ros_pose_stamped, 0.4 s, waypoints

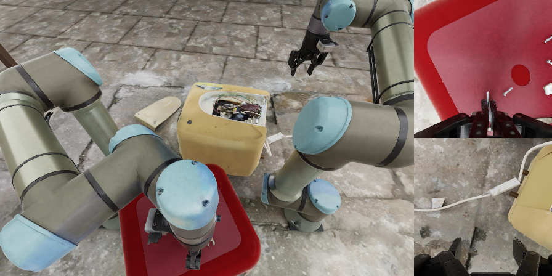R 451 -377 399, -1 0 -100, -17 99 0, 70. L -174 29 351, 0 0 -100, 100 -6 0, 5. Camera -271 1 888, 61 1 -79, 1 -100 -1
right_pose: {position: {x: 0.4507, y: -0.3770, z: 0.3992}, orientation: {x: 0.084, y: -0.996, z: -0.001, w: 0.004}}
right_gripper: {position: 0.0703}
left_pose: {position: {x: -0.1739, y: 0.0287, z: 0.3509}, orientation: {x: -0.729, y: -0.684, z: -0.001, w: 0.000}}
left_gripper: {position: 0.0048}

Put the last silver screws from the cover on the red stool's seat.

right_pose: {position: {x: 0.4506, y: -0.3767, z: 0.3992}, orientation: {x: 0.083, y: -0.997, z: -0.001, w: 0.004}}
right_gripper: {position: 0.0702}
left_pose: {position: {x: -0.1881, y: 0.0417, z: 0.3489}, orientation: {x: -0.747, y: -0.665, z: -0.001, w: 0.000}}
left_gripper: {position: 0.0000}
